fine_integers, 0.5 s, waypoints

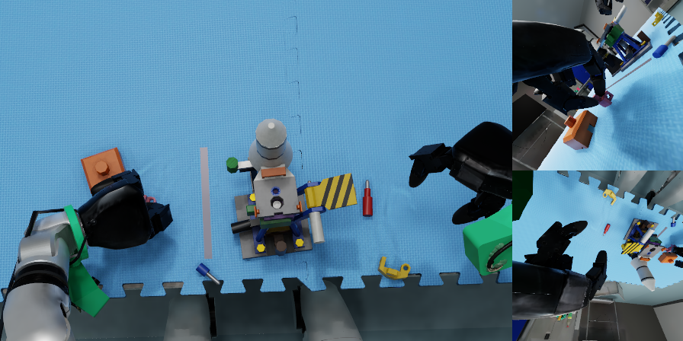R 285 -210 188, -15 34 -93, 67 73 16, 55, tips -5 49 136, -7 113 134, -43 38 56. L 340 180 48, 64 -9 -76, 15 99 0, 8, tips 12 -80 129, 11 -91 130, -37 -38 67. Camera 79 29 1040, 29 -2 -96, -7 -100 0
28497,-20954,18837,-9964,-26665,-3988,5455,-466,4946,13619,-666,11339,13429,-4285,3840,5624,34019,17953,4774,1800,24358,-594,783,1174,-8040,12907,1091,-9114,12982,-3749,-3758,6669

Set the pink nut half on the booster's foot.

28462,-20943,18818,-9992,-26671,-3931,6023,-443,5094,13615,-665,11334,13429,-4285,3842,5618,34084,17210,6225,1809,24376,-869,0,1174,-8040,12908,1090,-9118,12984,-3749,-3759,6664
